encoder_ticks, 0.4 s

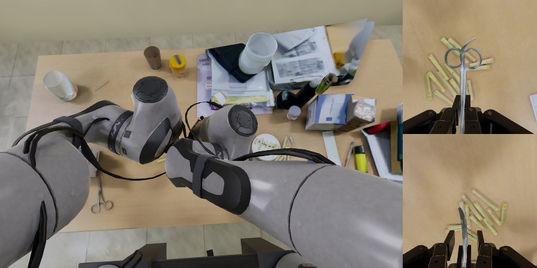R joints 23 10 14 -141 45 166 103, 439 25 105, 13 37 -92, -94 33 0, 35. L joints -13 11 -14 -134 1 145 -98, 456 66 99, -1 -3 -100, 94 -34 0, 9. Camera 235 -11 839, 31 -2 -95, -6 -100 0
2310,2159,2211,448,2561,3932,3221,35,1903,2170,1888,519,2060,3696,928,9

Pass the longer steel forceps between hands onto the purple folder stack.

2310,2160,2212,448,2563,3935,3218,0,1903,2170,1888,519,2060,3696,928,0
